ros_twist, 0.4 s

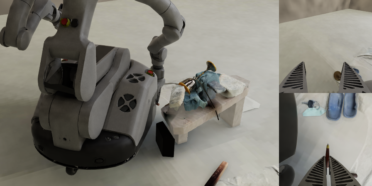R 363 -222 68, 2 2 -100, 96 -29 2, 9. L 343 272 462, 77 1 -63, 0 -100 -1, 118. Base. Camera -1368 -673 1199, 82 26 -51, 31 -95 0

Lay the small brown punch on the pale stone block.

right_twist: {linear: {x: 0.053, y: -0.023, z: 0.113}, angular: {x: 0.24, y: -0.16, z: -0.63}}
right_gripper: {position: 0.005}
left_twist: {linear: {x: 0.000, y: 0.000, z: 0.000}, angular: {x: 0.00, y: 0.00, z: 0.00}}
left_gripper: {position: 0.118}
cmd_vel: {linear: {x: 0.000, y: 0.000}, angular: {z: 0.000}}
